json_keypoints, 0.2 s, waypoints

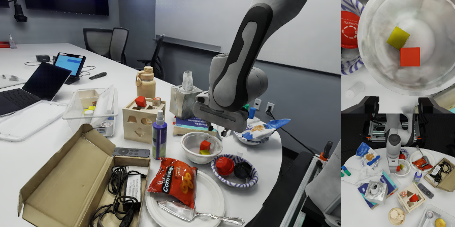R 381 -4 93, -3 -10 -99, 100 7 -4, 43. Camera 81 568 459, 62 -64 -44, -70 -71 6
{"arm": {"points": [384.3, 7.9, 212.0, 349.1, -5.9, 93.8, 412.0, -1.2, 91.4]}}

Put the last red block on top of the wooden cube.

{"arm": {"points": [391.8, 25.3, 213.5, 359.0, 16.2, 94.1, 421.8, 22.7, 93.1]}}
